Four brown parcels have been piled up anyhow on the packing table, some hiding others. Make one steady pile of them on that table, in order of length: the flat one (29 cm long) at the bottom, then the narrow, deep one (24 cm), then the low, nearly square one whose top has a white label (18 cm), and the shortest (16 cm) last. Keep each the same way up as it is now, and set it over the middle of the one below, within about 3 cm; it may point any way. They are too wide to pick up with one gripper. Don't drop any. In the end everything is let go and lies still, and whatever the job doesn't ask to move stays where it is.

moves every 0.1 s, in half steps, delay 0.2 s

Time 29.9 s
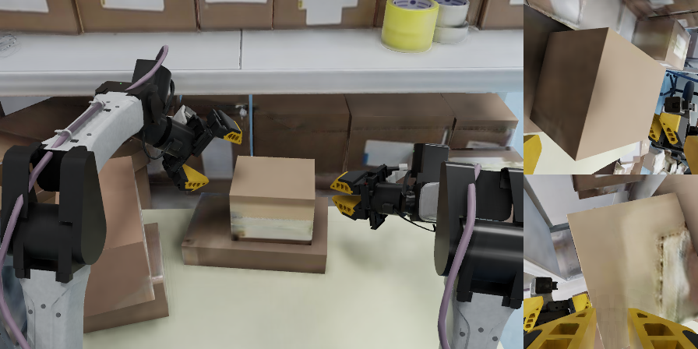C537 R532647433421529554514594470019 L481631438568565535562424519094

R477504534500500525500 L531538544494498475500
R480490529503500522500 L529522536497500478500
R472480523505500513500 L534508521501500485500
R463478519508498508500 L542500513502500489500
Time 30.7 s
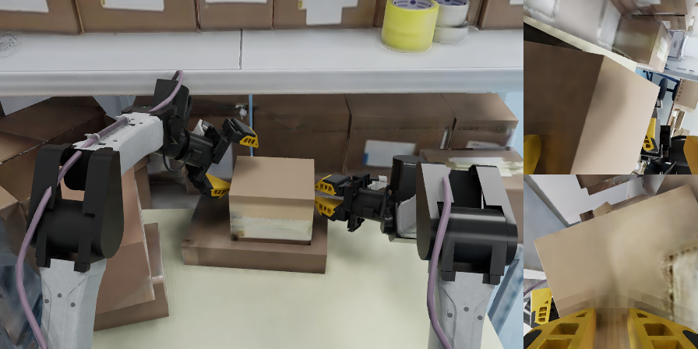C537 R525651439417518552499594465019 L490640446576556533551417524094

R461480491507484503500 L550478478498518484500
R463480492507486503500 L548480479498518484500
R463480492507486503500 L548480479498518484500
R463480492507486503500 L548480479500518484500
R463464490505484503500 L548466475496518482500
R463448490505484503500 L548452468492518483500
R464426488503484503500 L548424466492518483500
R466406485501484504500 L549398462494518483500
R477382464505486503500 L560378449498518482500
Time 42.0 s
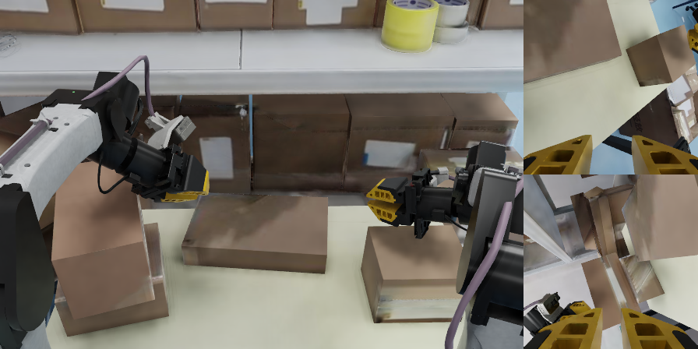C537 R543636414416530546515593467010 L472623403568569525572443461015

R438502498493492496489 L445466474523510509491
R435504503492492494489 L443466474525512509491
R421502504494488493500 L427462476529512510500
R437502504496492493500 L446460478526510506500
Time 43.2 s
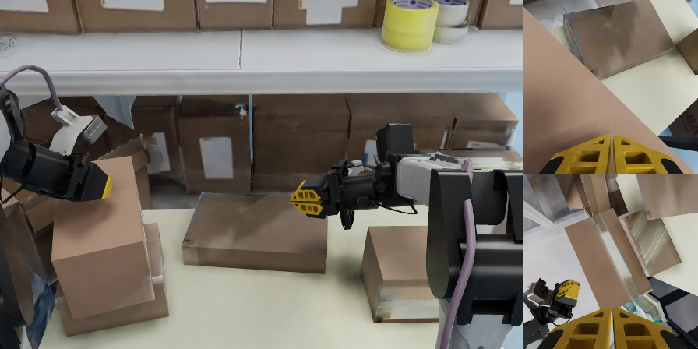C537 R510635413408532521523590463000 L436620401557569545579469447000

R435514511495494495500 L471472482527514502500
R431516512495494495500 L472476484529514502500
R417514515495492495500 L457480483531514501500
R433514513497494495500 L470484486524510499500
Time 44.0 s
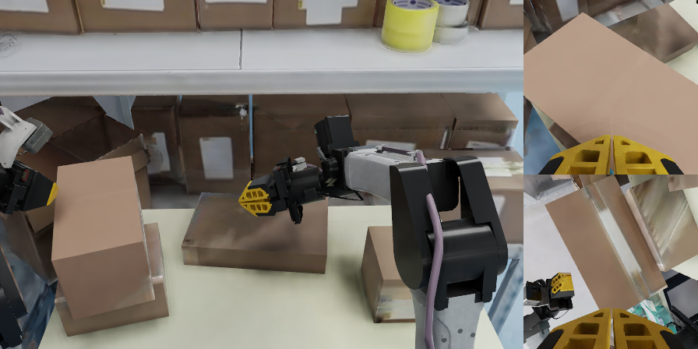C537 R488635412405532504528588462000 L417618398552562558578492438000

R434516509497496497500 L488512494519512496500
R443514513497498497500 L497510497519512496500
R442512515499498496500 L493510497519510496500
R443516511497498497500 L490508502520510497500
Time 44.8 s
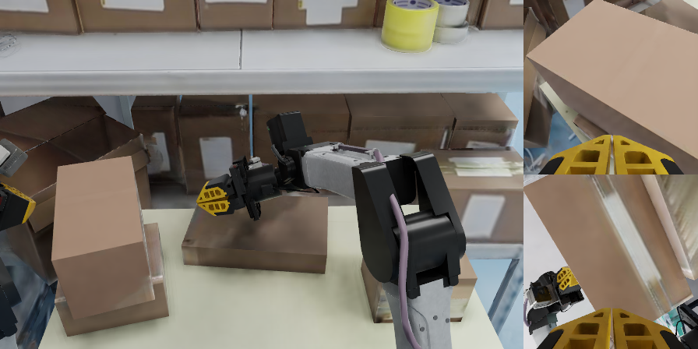C537 R471636411405531493531587461000 L409624396553557563575503434000

R468514512 L505502505513506493500
R469516509501502496500 L505498505511506493500
R470518511 L505502503511506493500
R470518511 L505502503510504491500
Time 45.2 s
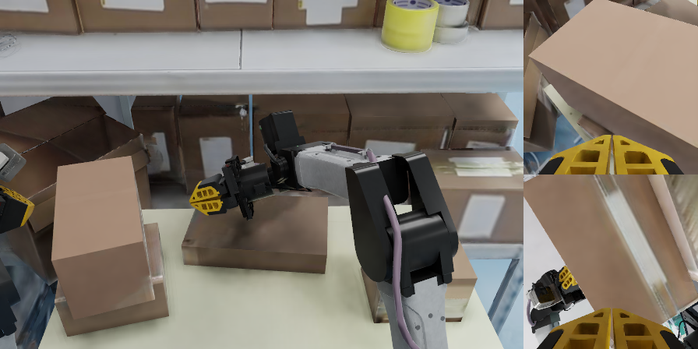C537 R468635411405530491531587461000 L408625396553555564574507433000

R478518509 L507500503508504492500
R482518510501504496500 L509496502506504490500
R487516513501504496500 L509494502506504490500
R487516513501504496500 L509494502506502490500
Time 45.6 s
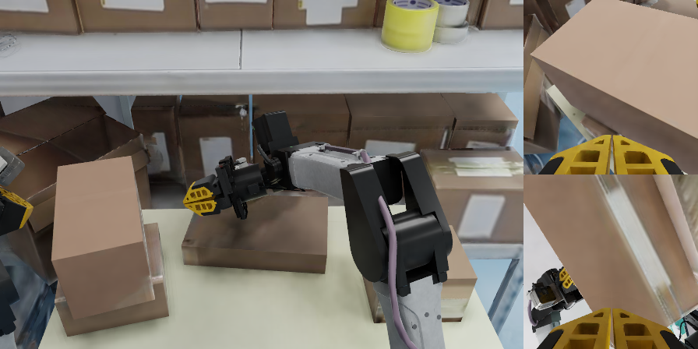C537 R465636411405530490531587461000 L407626396553555565573509433000

R488516511501504496500 L511492502506502490500
R490518509499506496500 L510494500504502491500
R489518507499504496500 L508496500503502493500
R493512506 L504498499
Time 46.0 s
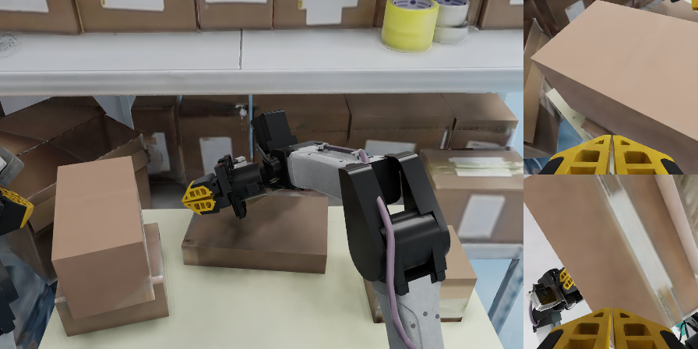C537 R465636412405530491531587461000 L408626397555552566573508432000

R497510503
R499504502 L501502498
R500500502 L501502498
L503502497
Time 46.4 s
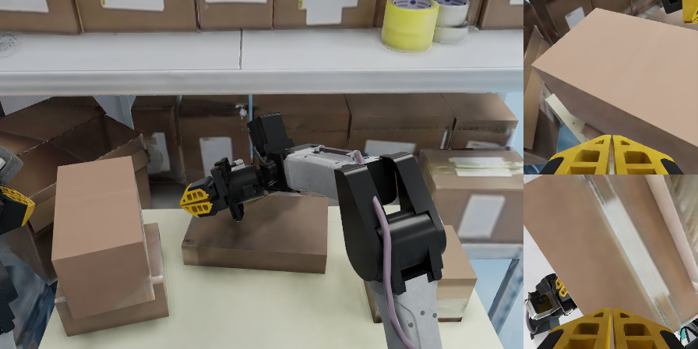C537 R464638413406532492532586461000 L408625397556550566573509432000

L501502498
L501502498
hold
hold
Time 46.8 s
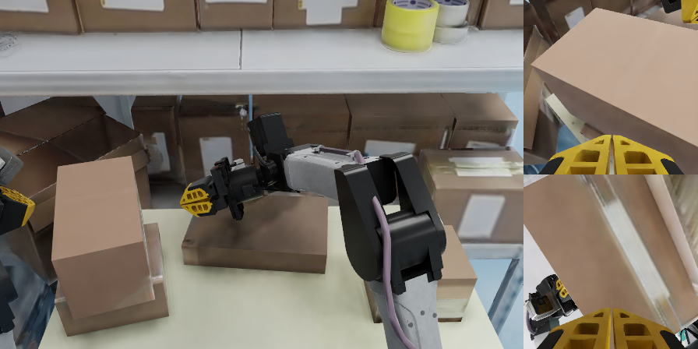C537 R464638413405532492532586461000 L408625397556550566573508432000

hold
hold
R474500496498496500500 L499520502507504504500
R449500493498492500500 L495538505514506509500
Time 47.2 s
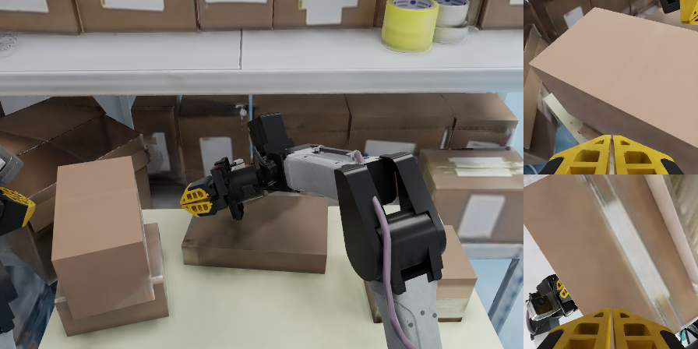C537 R464638413405532492532586461000 L409625397556550565573507432000

R431500493497490503500 L505556511523512511500
R424498493497488503500 L509558522530514516500
R442496497497492503500 L508544527533514517500
R455494502499494502500 L504530528531512519500
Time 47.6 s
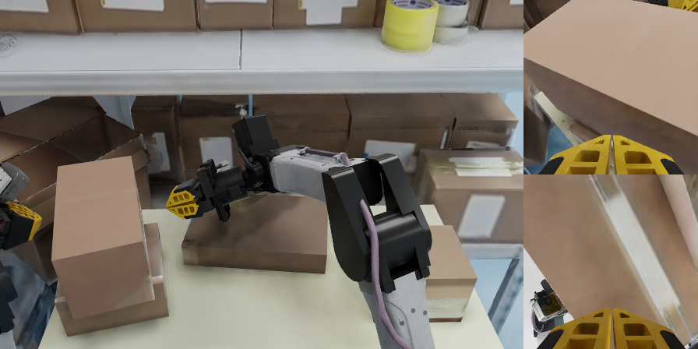C537 R453639411406531486534586462000 L411636396559548565570509429000

R465494498 L513510532526510516500
R462494496 L526500533522508513500
R469492489499498502500 L527488527518506506500
R474490485501496504500 L521476518515506501500
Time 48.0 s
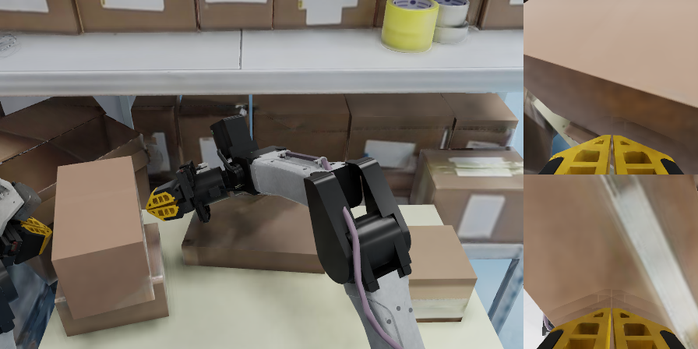C537 R448639411406530483534586462000 L413641398560546565566517427000

R475482479503492505500 L521462512516506496500
R466476469506488509500 L531456509517508492500
R468476468506488509500 L531456509517508494500
R469476470506488509500 L530456507517508494500
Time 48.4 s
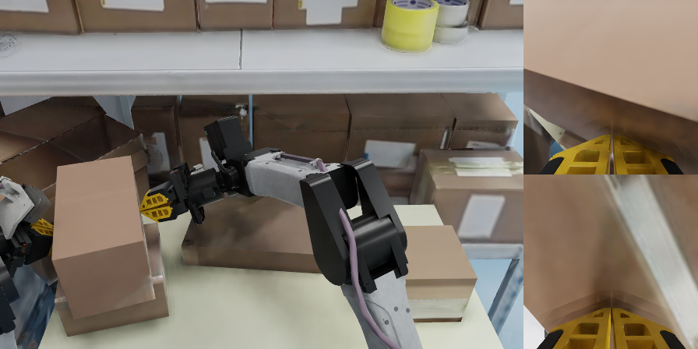C537 R447639410406530483534585461000 L414642399561546565566517427000

R468478468506488509500 L528458508517508494500
R470478468506486507500 L528458508515508494500
R471458464504486507500 L534438505516508490500
R472438459502484508500 L539418501515510486500
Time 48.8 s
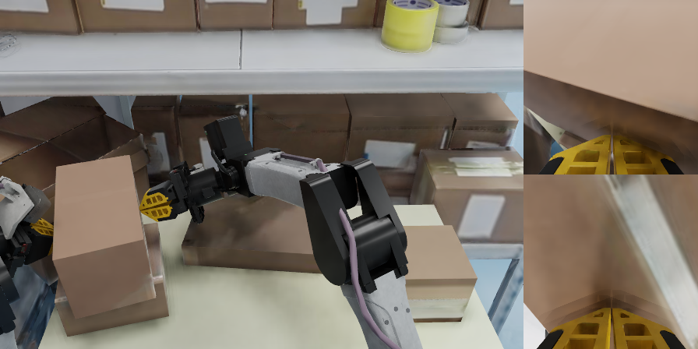C537 R447639411406530484534586461000 L414642399561546565566517427000

R475418461502486508500 L541394501513510487500
R478406460499486506500 L543372498513510485500
R497394451501490506500 L553358500517512486500
R514386445502492508500 L567354497520516487500
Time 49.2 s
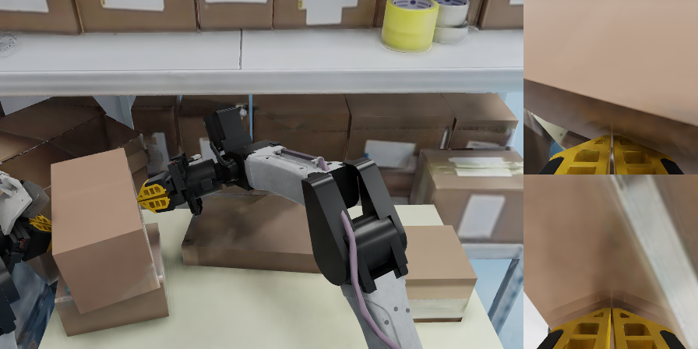C537 R446632412405529485532587464000 L414637399561546565566517427000

R544402449504496507500 L592380508519522485500
R565410454507500511500 L614408521519530483500
R575426458507502511500 L621434527518532481500
R570444465507500511500 L617444537519532483500
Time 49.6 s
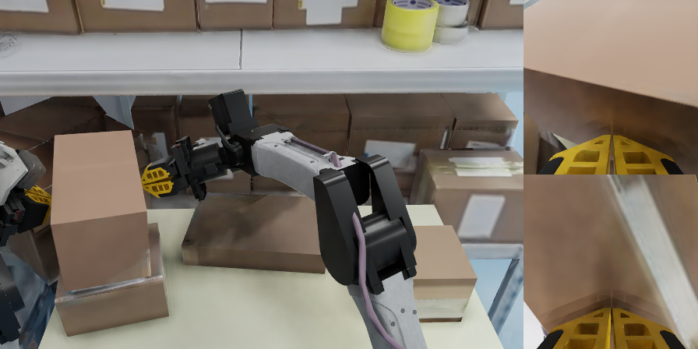C537 R452625412405529489531588463000 L419625401563544564562521424000

R563452471509500512500 L612448540521530483500
R562458473511498512500 L612454540521532483500
R562458475511498512500 L614460539519534483500
R559452480515496513500 L614466541518534481500
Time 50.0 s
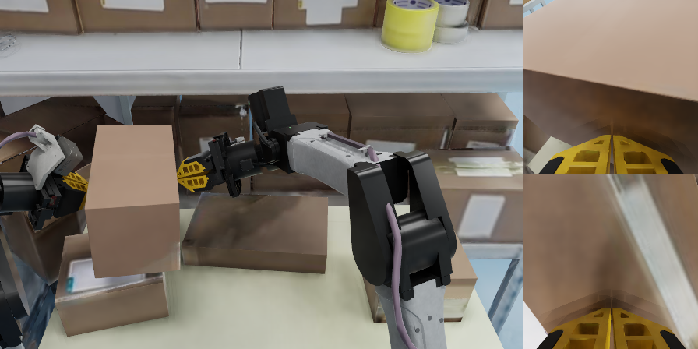C537 R467626415405530498528585456000 L433623407571542557553521418000

R557448479516494515500 L613474544514534482500
R555448479516494515500 L609482547512534483500
R552450478516494515500 L607486547512534483500
R548448475516492515500 L606482550513532485500
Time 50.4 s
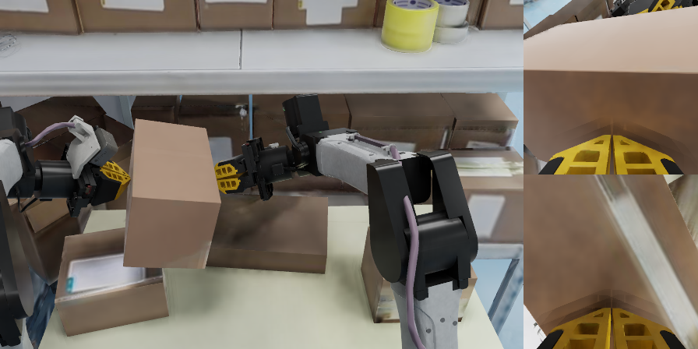C537 R480630420406532508525584452000 L447624413579539548543521412000

R544444478518490516500 L604476552517532486500
R543444482518490516500 L607472553517532486500
R539444481518488516500 L604474552517532486500
R535452484516488517500 L605478554515532486500
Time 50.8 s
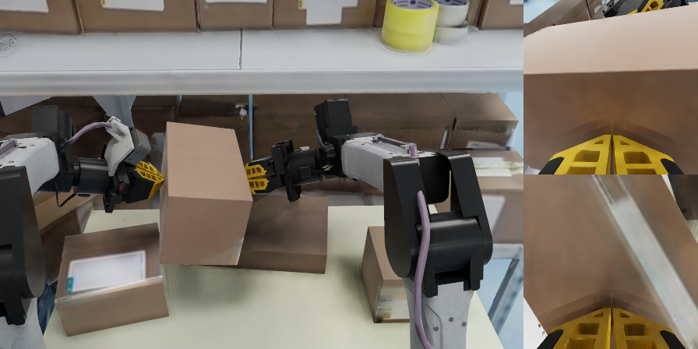C537 R493632426407533517521584450000 L459628419585537538534518408000

R534460488516488517500 L605482554515532486500
R529466491514488515500 L602482550517530486500
R525478500514488515500 L602484550517530486500
R523492509513488513500 L600484553519530485500
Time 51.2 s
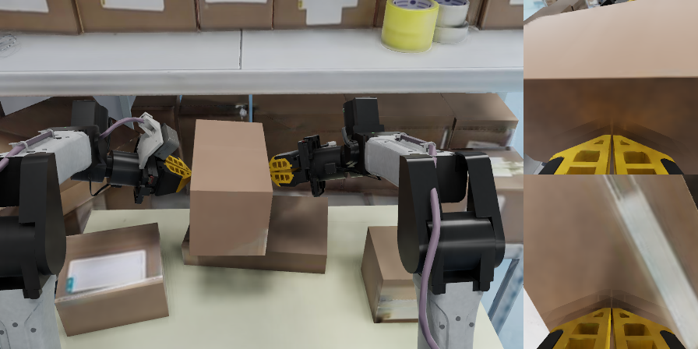C537 R504632430408531524517586452000 L469633428589536529525516404000

R512496509511488512500 L589474547521528485500
R503510512511488512500 L581484541524526486500
R495518513510486510500 L576492536524524486500
R487524505512484509500 L566500526524522486500
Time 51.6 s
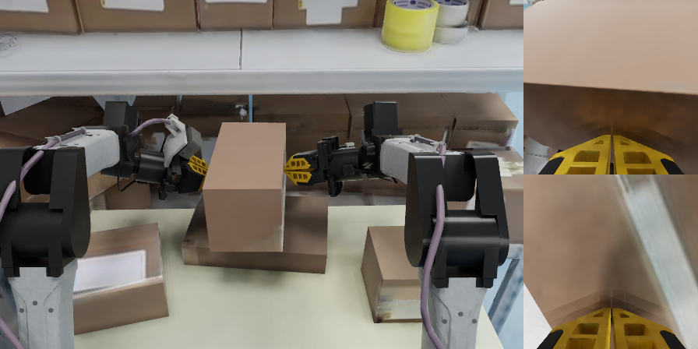C537 R511636435409530528514587452000 L477640436590536523519515403000

R480528494510484510500 L558508513522520487500
R476518483509484510500 L555498500519518485500
R474512477507484511500 L554492494519518485500
R480526474498488509500 L547506491510514490500
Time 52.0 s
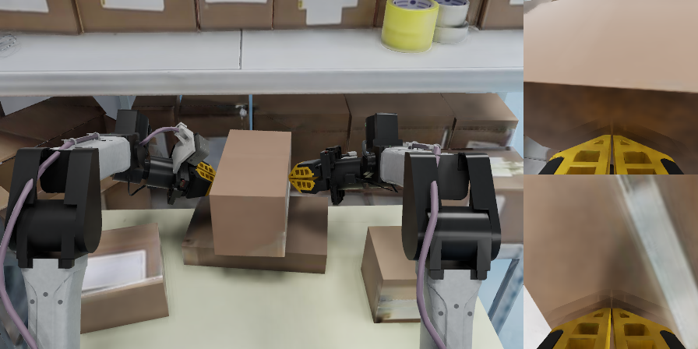C537 R512642438409530529514587453000 L478646440591536523518516403000

R485542473489490505500 L540516495504512493500
R495538477489494505500 L525512502505506497500
R507530484490498502500 L513506511508502498500
R513514485492498502500 L502494516510500500500
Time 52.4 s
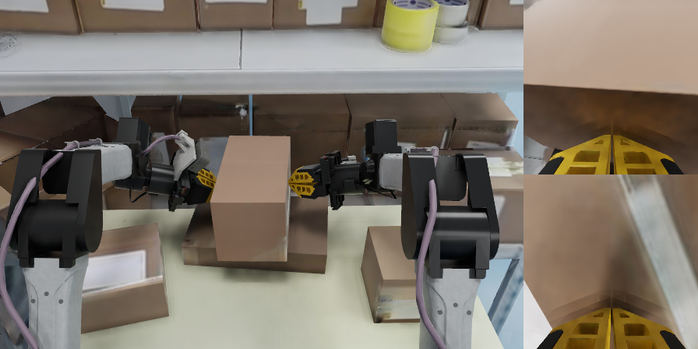C537 R512646438409530529514587453000 L478650440591536522518515403000

R520506487494500501500 L492490520509498502500
R523504484 L488490517508500500500
R527502484495498503500 L483488516508500500500
R526492469498496500500 L471490509499496496500
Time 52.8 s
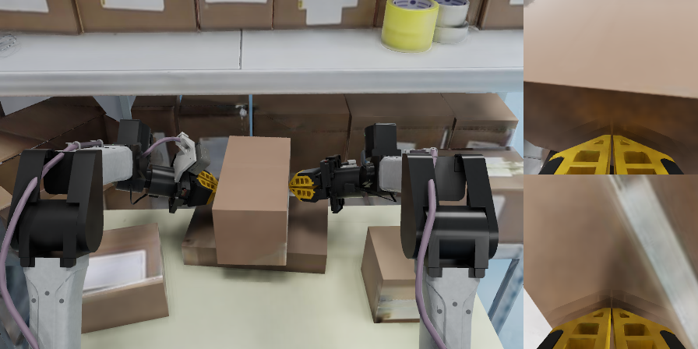C537 R513647438409530529514587452000 L478650439591535522518515403000

R523482458499496496500 L462494503490492494500
R523468441501496494500 L443494495482488492500
R526454433504496493500 L436496488475484491500
R527444432506498492500 L439496483472484492500
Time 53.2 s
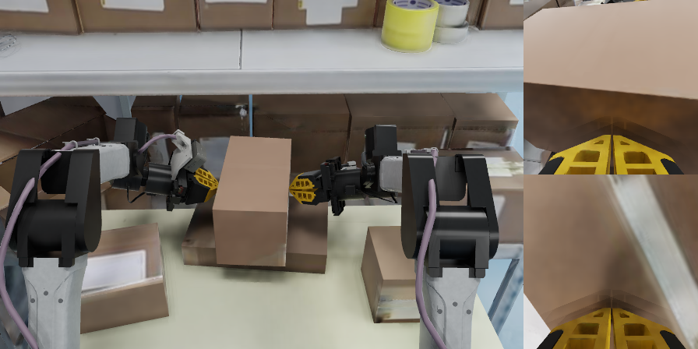C537 R513648435409532526517587453000 L475648439592533522519512402000

R527454449504500493500 L460492487478488495500
R527468455503500493514 L469482489485490495500
R527480457499502494507 L471478488487492497500
R527484455497502495500 L468478487487492497500
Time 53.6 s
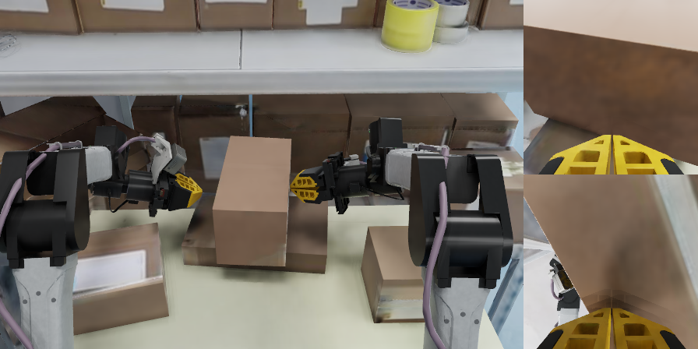C537 R513641429409533525520589458003 L468650437592532522524498403000

R525478457499504494500 L465476490489490498500
R526474461501504494500 L468474493493492497500
R524476464501504494500 L472472494496492499500
R525480466499504494500 L473470492496492499500
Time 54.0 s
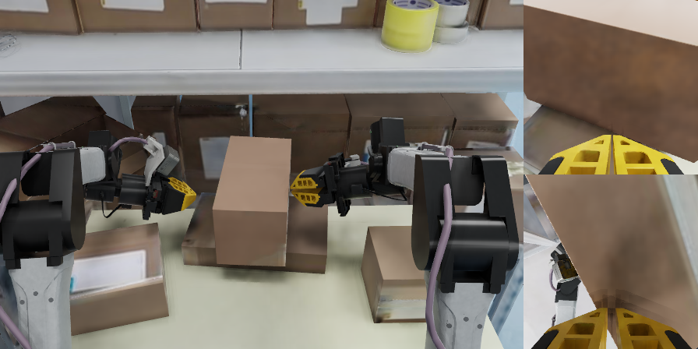C537 R513639426409533524522589459004 L465651435592532522527489404000

R525484466499504494500 L474470494496492499500
R526488469497504495500 L478470495498494500500
R525492474497506495500 L483472496
R526494478497506495500 L485474499
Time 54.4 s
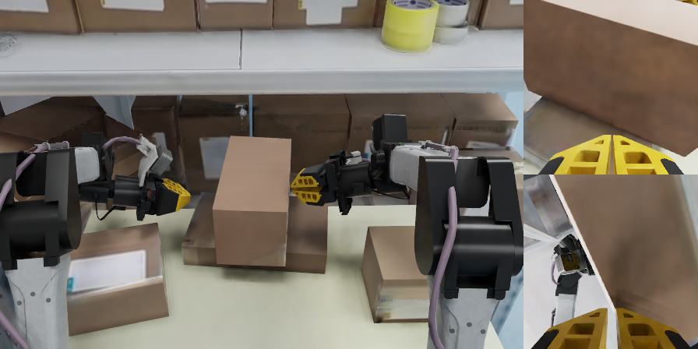C537 R513637423409534524523589461004 L463651434592531523528485405000

R526494480497506497500 L488472503505496503500
R524490480497506497500 L486472503507496503500
R524492480497506497500 L487472505507496503500
R521490485497506497500 L489474505507496503500
